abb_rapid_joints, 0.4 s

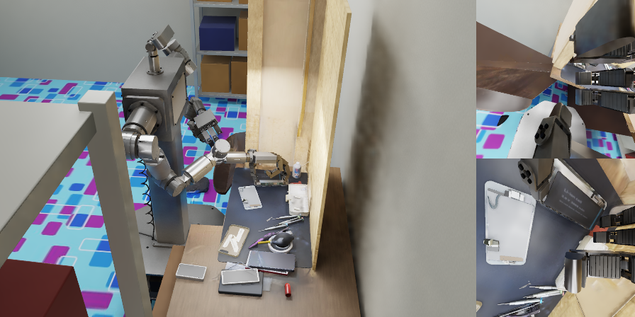R joints -91 123 -145 70 99 38 42, 461 37 57, 5 -10 -99, -100 8 -6, 104, tips -59 -37 150, -98 -163 147, -64 -168 144, -6 -90 64. L joints -35 -51 -94 130 -133 -47 -40, 181 204 111, 22 -2 -98, 71 -68 17, 21, tips -57 92 118, -57 116 114, -34 141 123, -11 105 31. Camera 494 -1623 1291, -8 82 -56, 99 10 0
T_ROB_R: MoveAbsJ [-91.3,123.1,-144.6,70.4,99.3,37.6,41.9], vmax, fine, tool0;
T_ROB_R: g_MoveTo 103.7;
T_ROB_R: Set_thumb [-59.0,-37.2,150.1];
T_ROB_R: Set_index [-97.9,-162.7,147.0];
T_ROB_R: Set_middle [-64.4,-168.3,144.1];
T_ROB_R: Set_ring [-5.7,-90.1,63.9];
T_ROB_L: MoveAbsJ [-35.3,-50.9,-94.2,130.4,-133.1,-46.9,-39.5], vmax, fine, tool0;
T_ROB_L: g_MoveTo 21.2;
T_ROB_L: Set_thumb [-57.1,92.2,118.4];
T_ROB_L: Set_index [-57.2,116.2,114.3];
T_ROB_L: Set_middle [-34.1,141.4,123.1];
T_ROB_L: Set_ring [-11.3,104.8,31.4];

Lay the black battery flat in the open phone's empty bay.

T_ROB_R: MoveAbsJ [-89.6,124.7,-145.2,65.4,96.3,38.6,46.9], vmax, fine, tool0;
T_ROB_R: g_MoveTo 101.8;
T_ROB_R: Set_thumb [-58.7,-36.4,150.2];
T_ROB_R: Set_index [-97.7,-162.4,147.0];
T_ROB_R: Set_middle [-64.3,-168.2,144.2];
T_ROB_L: g_MoveTo 22.4;
T_ROB_L: Set_thumb [-57.1,92.7,117.8];
T_ROB_L: Set_index [-56.9,115.4,113.8];
T_ROB_L: Set_middle [-33.9,140.9,122.9];
T_ROB_L: Set_ring [-11.3,104.8,31.3];
